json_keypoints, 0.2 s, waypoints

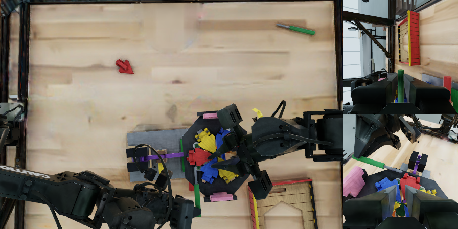R -59 -70 195, -31 76 -57, 91 41 5, 13. L -164 -28 188, -19 -85 -49, -2 51 -86, 10. Camera 3 -4 870, 5 3 -100, 0 -100 -3
{"right": {"points": [-21.1, -161.5, 262.9, -73.5, -76.7, 194.1, -43.5, -63.2, 195.7]}, "left": {"points": [-141.3, 73.5, 246.7, -164.8, -20.7, 174.7, -164.1, -35.8, 200.5]}}

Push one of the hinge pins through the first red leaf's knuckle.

{"right": {"points": [-21.1, -161.6, 263.0, -73.3, -76.7, 194.2, -43.8, -63.4, 195.8]}, "left": {"points": [-143.1, 74.3, 238.9, -167.3, -22.5, 171.5, -166.6, -32.6, 188.7]}}
